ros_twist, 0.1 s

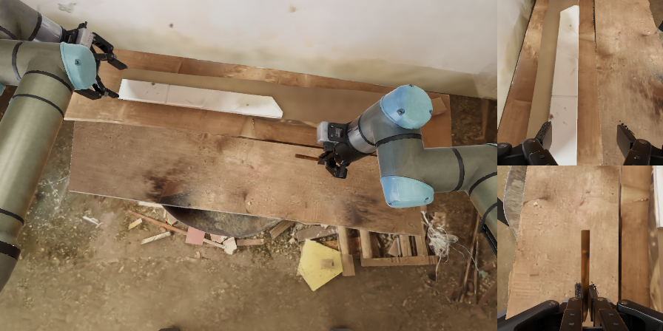R 584 -156 115, 0 26 -96, 100 -7 -2, 9. L 760 342 173, -6 -51 -86, -99 11 1, 73. Camera 336 25 973, 26 0 -97, 0 -100 0

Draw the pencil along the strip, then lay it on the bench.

right_twist: {linear: {x: 0.092, y: 0.168, z: 0.136}, angular: {x: 0.89, y: -0.07, z: 0.14}}
right_gripper: {position: 0.000}
left_twist: {linear: {x: 0.000, y: 0.000, z: 0.000}, angular: {x: 0.00, y: 0.00, z: 0.00}}
left_gripper: {position: 0.072}
